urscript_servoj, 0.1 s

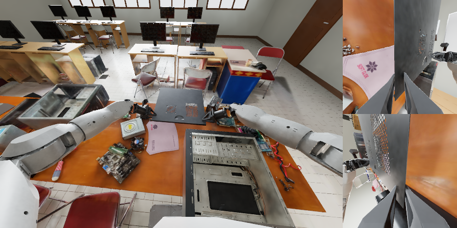R joints -57 -49 80 72 -132 -51 -2, 658 -179 144, 13 76 -64, -6 -63 -77, 19. L joints 62 45 -84 -64 118 52 12, 698 193 142, 15 -75 -65, -6 -66 75, 21. Torso joints -226. Base. Head 0 50. Camera 158 62 784, 65 0 -76, 1 -100 0
servoj([-0.9996, -0.8523, 1.3970, 1.2623, -2.3006, -0.8953, -0.0410]) # right
rq_move(202) # right
servoj([1.0745, 0.7894, -1.4708, -1.1135, 2.0618, 0.9071, 0.2060]) # left
rq_move(196) # left
set_torso([-0.226])
set_base([0.000, 0.000, 0.0000])
set_head([0.0000, 0.8668])

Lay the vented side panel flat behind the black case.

servoj([-0.9886, -0.8257, 1.4134, 1.2254, -2.2674, -0.8869, -0.0567]) # right
rq_move(222) # right
servoj([1.1065, 0.7520, -1.5822, -1.0572, 2.0582, 0.8637, 0.2545]) # left
rq_move(220) # left
